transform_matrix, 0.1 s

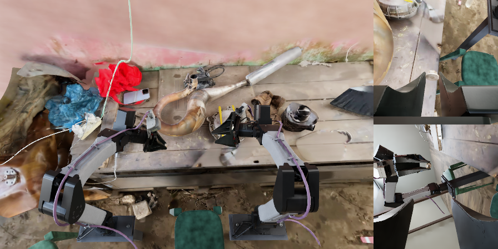R 314 -146 202, 23 92 -32, -17 -29 -94, 63. L 294 71 170, 5 -91 -40, -97 -14 19, 22. Camera -88 -38 981, 51 1 -86, -1 -100 -2
right matrix: 0.957 -0.173 0.234 0.314 -0.277 -0.287 0.917 -0.146 -0.091 -0.942 -0.322 0.202; gripper: 0.063
left matrix: 0.229 -0.972 0.051 0.294 -0.380 -0.138 -0.915 0.071 0.896 0.190 -0.401 0.170; gripper: 0.022

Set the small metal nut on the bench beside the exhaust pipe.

right matrix: 0.951 0.041 0.306 0.313 -0.224 -0.588 0.777 -0.236 0.212 -0.808 -0.550 0.200; gripper: 0.069
left matrix: 0.128 -0.987 0.099 0.313 -0.581 -0.156 -0.799 0.083 0.804 0.045 -0.593 0.166; gripper: 0.000
